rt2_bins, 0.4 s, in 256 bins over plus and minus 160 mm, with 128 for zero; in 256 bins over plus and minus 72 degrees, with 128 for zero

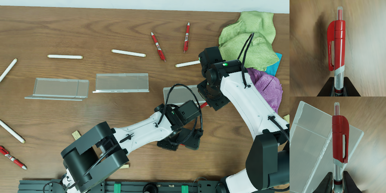R 304 -207 113, 3 -17 -98, -84 -54 7, 11. L 172 -74 44, -10 -21 -97, -97 25 5, 11. Camera 37 40 930, 32 -2 -95, 1 -100 2

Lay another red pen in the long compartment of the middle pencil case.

0 138 135 133 128 124 121 255 179 178 178 128 129 136 255
